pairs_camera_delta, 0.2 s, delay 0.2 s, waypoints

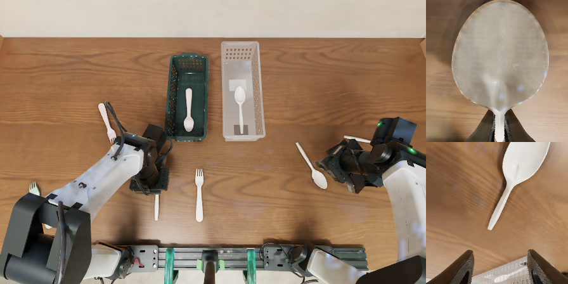R 322 48 665, -22 0 98, -73 66 -16, 46. L -174 152 712, 2 57 82, 100 -1 -2, 9. Camera 750, 0 -27 -96

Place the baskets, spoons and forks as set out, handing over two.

R: position x=-2 y=+10 z=+3 rotation rx=-1.4 ry=-0.9 rz=+2.2 | L: position x=-7 y=+16 z=+9 rotation rx=-1.4 ry=-1.5 rz=+0.6 grip=-9
